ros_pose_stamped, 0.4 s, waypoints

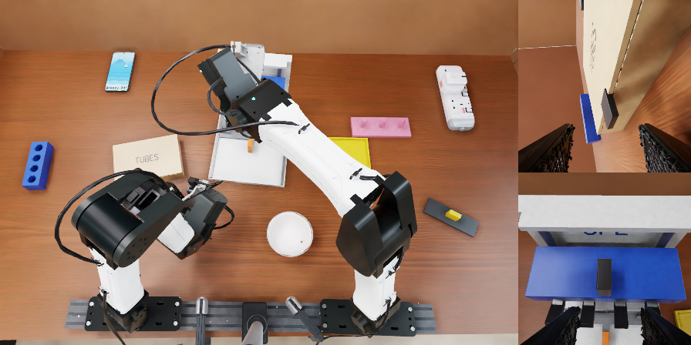R 438 5 252, 75 -5 -66, -9 -100 -2, 36. L 289 240 45, 69 67 -25, -19 -16 -97, 41. Camera -44 -21 886, 41 1 -91, 1 -100 0
right_pose: {position: {x: 0.4383, y: 0.0049, z: 0.2523}, orientation: {x: 0.909, y: -0.044, z: 0.414, w: 0.009}}
right_gripper: {position: 0.0355}
left_pose: {position: {x: 0.2887, y: 0.2401, z: 0.0446}, orientation: {x: -0.725, y: 0.315, z: -0.233, w: 0.566}}
left_gripper: {position: 0.0409}

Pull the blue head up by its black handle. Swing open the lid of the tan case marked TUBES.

right_pose: {position: {x: 0.4402, y: 0.0067, z: 0.2481}, orientation: {x: 0.908, y: -0.045, z: 0.417, w: 0.020}}
right_gripper: {position: 0.0349}
left_pose: {position: {x: 0.2875, y: 0.2408, z: 0.0482}, orientation: {x: -0.720, y: 0.304, z: -0.238, w: 0.577}}
left_gripper: {position: 0.0397}
